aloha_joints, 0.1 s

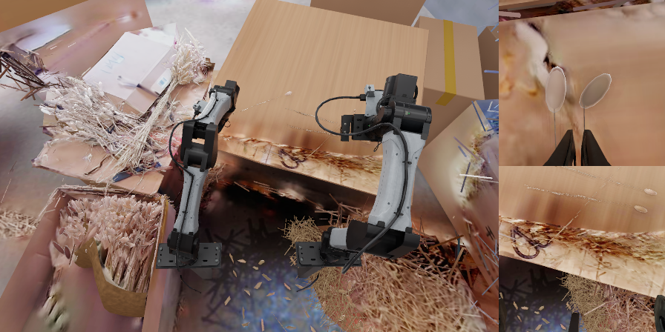R joints -14 76 99 -83 -6 -11, 276 -280 817, 50 -2 -86, -3 -100 0, 98. L joints -14 145 126 -68 -26 -79, 505 182 523, 16 41 -90, 91 -41 -3, 8. Camera -177 44 1455, 47 -1 -88, -1 -100 1
[-0.240, 2.539, 2.205, -1.178, -0.456, -1.374, 0.08, -0.240, 1.335, 1.730, -1.450, -0.106, -0.185, 1.00]

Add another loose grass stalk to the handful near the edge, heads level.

[-0.237, 2.524, 2.234, -1.225, -0.474, -1.372, 0.09, -0.240, 1.335, 1.730, -1.450, -0.106, -0.185, 1.00]
